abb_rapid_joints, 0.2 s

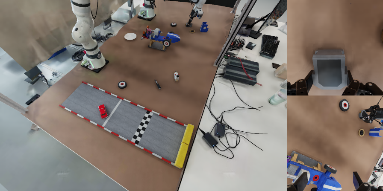R joints 25 16 46 -102 -38 132 -39, 319 116 351, 39 27 -88, 68 56 48, 88. L joints -1 32 3 -115 -2 132 0, 524 558 16, -26 -3 -96, 9 -100 0, 65. Camera 846 -1128 869, -28 48 -83, 87 49 -2
T_ROB_R: MoveAbsJ [25.0,16.5,46.3,-102.2,-38.4,132.4,-39.0], vmax, fine, tool0;
T_ROB_R: g_MoveTo 88.0;
T_ROB_L: MoveAbsJ [-0.6,32.4,3.2,-115.4,-2.1,132.1,-0.3], vmax, fine, tool0;
T_ROB_L: g_MoveTo 64.9;

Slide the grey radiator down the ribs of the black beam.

T_ROB_R: g_MoveTo 87.9;
T_ROB_L: MoveAbsJ [-1.1,28.4,3.4,-116.1,-2.1,128.6,-0.8], vmax, fine, tool0;
T_ROB_L: g_MoveTo 25.5;
